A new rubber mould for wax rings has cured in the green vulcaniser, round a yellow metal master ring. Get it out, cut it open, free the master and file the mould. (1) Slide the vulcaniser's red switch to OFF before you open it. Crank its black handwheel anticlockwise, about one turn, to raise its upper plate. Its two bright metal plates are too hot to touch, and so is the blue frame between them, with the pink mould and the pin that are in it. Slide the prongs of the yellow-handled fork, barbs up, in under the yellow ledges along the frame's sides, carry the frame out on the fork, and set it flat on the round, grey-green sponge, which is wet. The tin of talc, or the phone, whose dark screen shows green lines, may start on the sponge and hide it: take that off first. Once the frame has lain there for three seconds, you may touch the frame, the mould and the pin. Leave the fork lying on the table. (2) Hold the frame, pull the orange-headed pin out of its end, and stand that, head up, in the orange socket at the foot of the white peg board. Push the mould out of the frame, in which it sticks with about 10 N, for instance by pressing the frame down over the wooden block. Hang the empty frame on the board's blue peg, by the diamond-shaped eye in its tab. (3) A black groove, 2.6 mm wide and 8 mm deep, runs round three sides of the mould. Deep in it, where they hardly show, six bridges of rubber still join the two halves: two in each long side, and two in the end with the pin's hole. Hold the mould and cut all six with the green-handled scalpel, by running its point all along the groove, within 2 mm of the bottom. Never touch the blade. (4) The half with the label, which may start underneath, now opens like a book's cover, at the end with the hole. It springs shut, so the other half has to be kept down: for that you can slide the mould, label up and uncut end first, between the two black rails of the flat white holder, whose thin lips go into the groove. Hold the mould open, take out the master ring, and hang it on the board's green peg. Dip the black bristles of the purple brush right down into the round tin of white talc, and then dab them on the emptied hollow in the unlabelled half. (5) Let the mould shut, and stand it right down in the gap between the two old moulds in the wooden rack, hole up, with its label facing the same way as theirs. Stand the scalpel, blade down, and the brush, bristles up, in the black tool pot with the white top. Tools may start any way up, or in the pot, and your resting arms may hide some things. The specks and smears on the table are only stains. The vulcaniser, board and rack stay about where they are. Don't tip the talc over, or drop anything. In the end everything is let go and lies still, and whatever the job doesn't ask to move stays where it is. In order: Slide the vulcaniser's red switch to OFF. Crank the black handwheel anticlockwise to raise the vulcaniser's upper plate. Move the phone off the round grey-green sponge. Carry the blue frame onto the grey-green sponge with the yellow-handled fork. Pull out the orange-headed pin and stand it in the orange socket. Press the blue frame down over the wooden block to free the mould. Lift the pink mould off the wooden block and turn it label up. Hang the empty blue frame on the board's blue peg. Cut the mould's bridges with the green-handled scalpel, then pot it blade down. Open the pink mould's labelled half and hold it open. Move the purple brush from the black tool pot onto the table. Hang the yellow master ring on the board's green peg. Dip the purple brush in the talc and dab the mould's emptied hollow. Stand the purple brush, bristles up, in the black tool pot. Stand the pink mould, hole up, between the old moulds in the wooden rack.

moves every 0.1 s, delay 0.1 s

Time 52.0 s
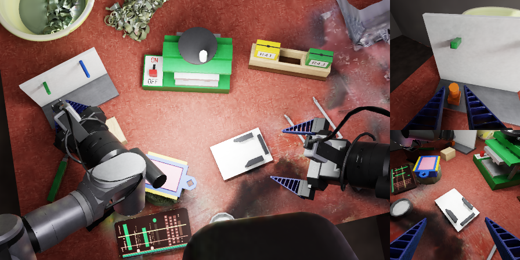C577 R541756295418553522527501596102e629666246 L421767326437537569574500567035e422704243

L511492488
L522492479496503494505
L529492473492506488505
L529494478489508482510e474491482
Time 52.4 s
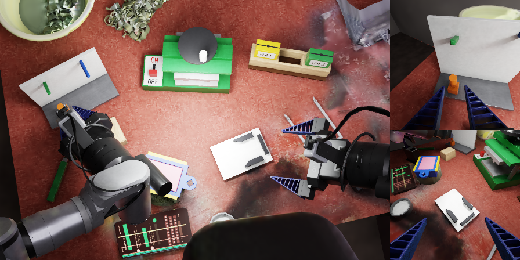C577 R541756295418553522527501596102e629666246 L427764320441543569576498565038e419703241

L527498484487510479508e472486482
L525497485487509478513
L526496485487508478510
L533494482487505477518
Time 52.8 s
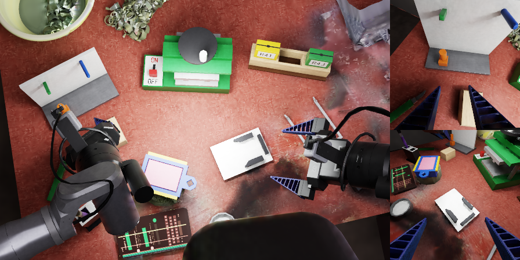C577 R541756295418553522527501596102e629666246 L439763313468570563581486556053e408697235

L537494478487502477513
L544494474487497479522
L546494471487493481517
L552493470489485489523e533528514
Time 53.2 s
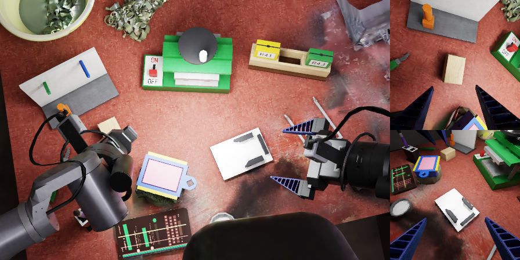C577 R541756295418553522527501596102e629666246 L455762302493588547574472561079e406693235

L551494470490478498515e555537527
L543495478492483502513
L522497487495488506506
L514499490496489507500
